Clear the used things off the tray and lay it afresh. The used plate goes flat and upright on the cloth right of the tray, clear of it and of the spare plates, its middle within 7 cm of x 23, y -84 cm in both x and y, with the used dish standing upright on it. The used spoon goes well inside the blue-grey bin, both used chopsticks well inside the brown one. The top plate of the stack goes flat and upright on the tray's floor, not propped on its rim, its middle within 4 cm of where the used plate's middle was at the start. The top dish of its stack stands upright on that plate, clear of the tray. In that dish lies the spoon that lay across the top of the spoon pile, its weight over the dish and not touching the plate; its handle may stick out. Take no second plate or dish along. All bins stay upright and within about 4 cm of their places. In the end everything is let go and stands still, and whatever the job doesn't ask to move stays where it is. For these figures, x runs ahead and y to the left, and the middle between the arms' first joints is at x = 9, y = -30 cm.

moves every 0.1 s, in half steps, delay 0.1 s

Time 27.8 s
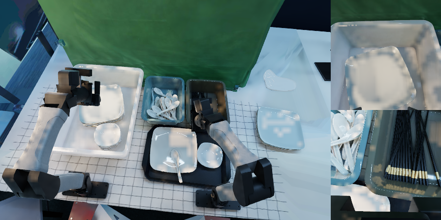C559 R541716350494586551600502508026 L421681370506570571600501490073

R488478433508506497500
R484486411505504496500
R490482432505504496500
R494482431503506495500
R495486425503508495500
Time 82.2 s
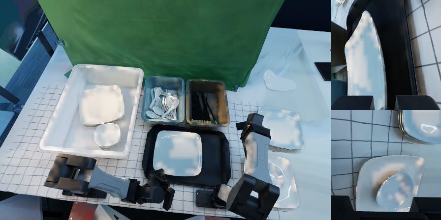C559 R607711308549587498587451500028 L501734305563556554484577439003

L459530512501494517497
L461528512501494517497
L468522507501494514496
L474518505503496513496
L478516504501498512496
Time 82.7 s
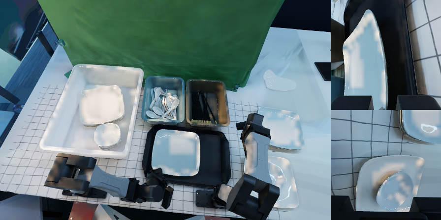C559 R607711308549587498587451500028 L499736306560558555483577438004

L482512504503498510496
L487508503503498508495
L494504502
hold
hold
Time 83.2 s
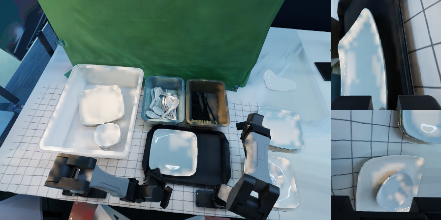C559 R607711308549587498587451500028 L496737306557560556480576438005

hold
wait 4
L504498499
L504496499
L504496499
L505490503499500498522
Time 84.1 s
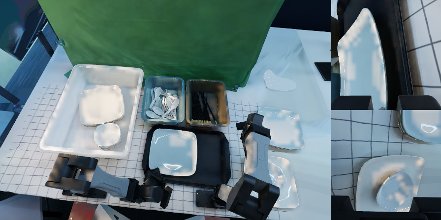C559 R607711308549587498587451500028 L496738306556560557480577439005

L507484509499500498522
L508480514499500498532
L510480513497504500513
L498474497496506501509
L486468478494508502500
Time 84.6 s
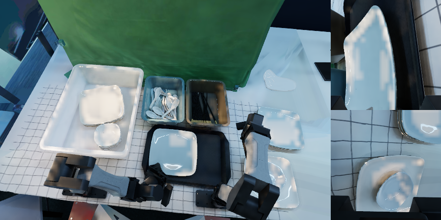C559 R607711308549587498587451499028 L496735309555558560483578440037

L473454468494508502500
L469440461494508499500
L470434465492498496500
L467434480491486495500
L469424496485472491500
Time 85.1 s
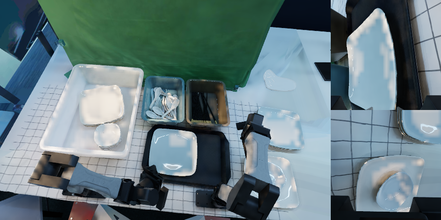C559 R607711308549587498587451499028 L490729304554561558483576437037

L475410504482464486500
L478400507478458482500
L473400511478456482500
L461408518476452483500
L452414523476452486500
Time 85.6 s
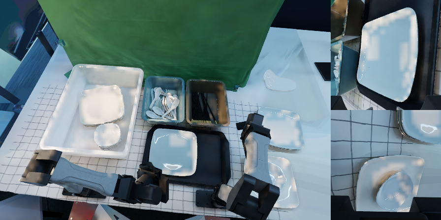C559 R607711308549587498587451499028 L487715305545564563505569427037

L447420526476452486500
L446424525475452484500
L443432527474454483500
L441438526472456481500
L437446527471458479500
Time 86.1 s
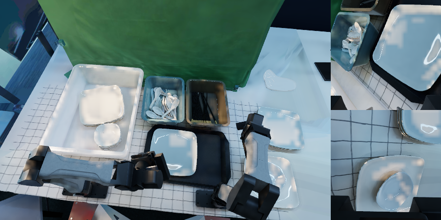C559 R607711308549587498587451499028 L479702312527568568535559427037

L438452528471458479500
L435460531470460478500
L436464532469460476500
L436468532470462475500
L441470531470464475500
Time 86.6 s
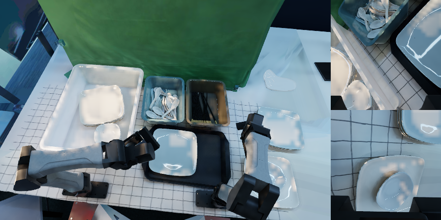C559 R607711308549587498587451499028 L465697322509575565563546438037

L445474528471466472500
L447476524472466471500
L451478518475468471500
L454478516477470470500
L453480514478470469500
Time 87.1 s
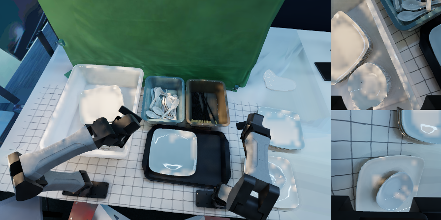C559 R607711308549587498587451499028 L450697331496584554585531457037

L447484514481468469500
L445486510481468469500
L447490506482470471500
L448494502484472470495
L456498499486476473495
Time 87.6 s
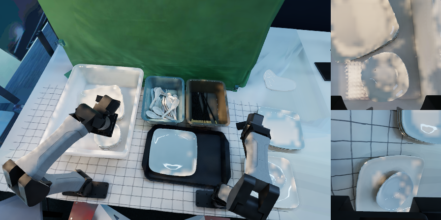C559 R607711308549587498587451499028 L434699336490592539597517485037

L472496497490488477500
L479498493491492479500
L484500492492496481500
L483502495492496483500
L488502494493498485500
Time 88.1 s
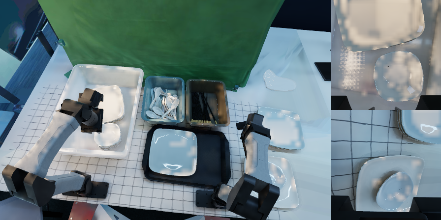C559 R607711308549587498587451499028 L424700337491595530600507506031

L493504495493502488500
L499504496494506489500
L499504496497506490500
L498502497497504490500
L495502497497502490500
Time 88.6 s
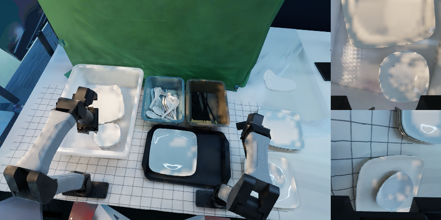C559 R607711308549587498587451499028 L421700337492596527599505512031

L495504497495504491500
L500504497497506490500
L505502496498510491500
L509500495498512491500
L509498495499512493500
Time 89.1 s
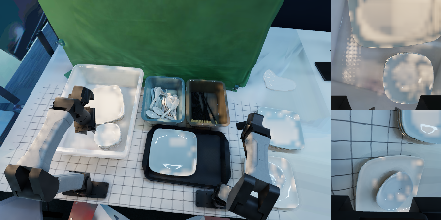C559 R607711308549587498587451499028 L419701337492597524599504516031

L509498495499512493500
L509498495501512492500
L508498497502510493500
L506498498502506496500
L504498499
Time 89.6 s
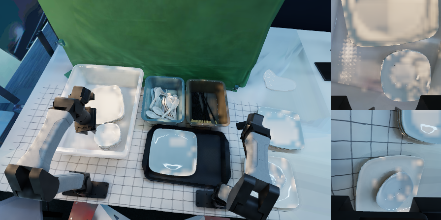C559 R607711308549587498587451499028 L420701337496597523599501512031

L501496502
hold
hold
hold
hold
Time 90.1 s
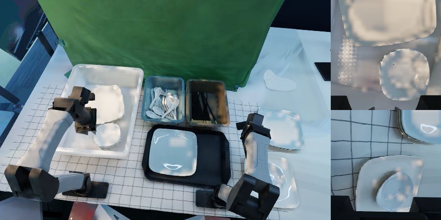C559 R607711308549587498587451499028 L420701337497597524599500511031

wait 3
L496516508493498501500
L493532513486496501500
L486558524471492502500
L482580532461490502500
L486570531467492500500
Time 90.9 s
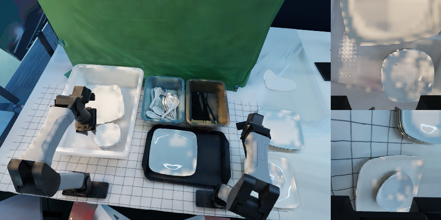C559 R607711308549587498587451499028 L418707338495599511599504514032

L490556533477496500500
L494546535486498498500
L498550532492498499500
L498554532
L499546528
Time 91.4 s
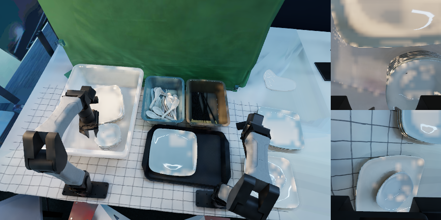C559 R607711308549587498587451499028 L417717340494600496598507516032

L500544520
L500540520
L500540520
L500540520
L501540517
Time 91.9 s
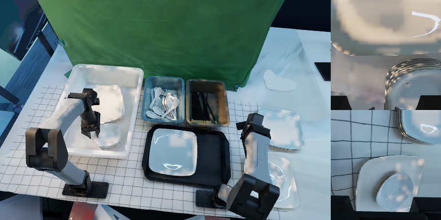C559 R607711308549587498587451499028 L417722341494600497598507516032

L500532516
L500524516
L500516516502500499495
L500514513500500497495
L500514513499500498490
